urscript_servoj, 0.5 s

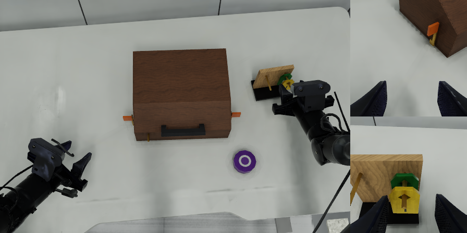R joints -9 109 -34 -21 -43 7, 424 -339 78, 87 7 -48, 9 -100 1, 45. L joints -6 82 -14 41 -33 -20, 281 191 106, 68 -45 -57, -56 -83 -1, 49. Camera 23 -17 946, 37 -2 -93, -7 -100 0
servoj([-0.1655, 1.9044, -0.6007, -0.3684, -0.7460, 0.1196]) # right
rq_move(141) # right
servoj([-0.1030, 1.4369, -0.2368, 0.7144, -0.5818, -0.3448]) # left
rq_move(130) # left

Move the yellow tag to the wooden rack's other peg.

servoj([-0.1597, 1.9109, -0.5790, -0.3775, -0.6992, 0.1234]) # right
rq_move(143) # right
servoj([-0.1188, 1.4459, -0.2313, 0.7087, -0.5416, -0.3441]) # left
rq_move(127) # left
